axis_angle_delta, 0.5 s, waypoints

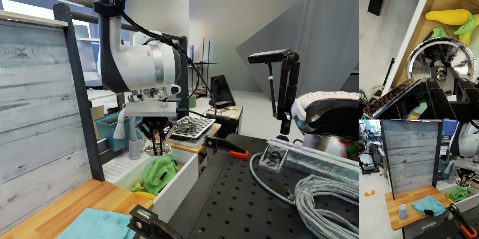R 552 -168 103, 2 -11 -99, 89 45 -3, 17. Camera 220 266 373, 47 -83 -31, -87 -50 0

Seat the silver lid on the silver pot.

position: 3.2 -19.3 3.3; rotation: 0.44 0.58 0.68 1.7; gripper: 0.0
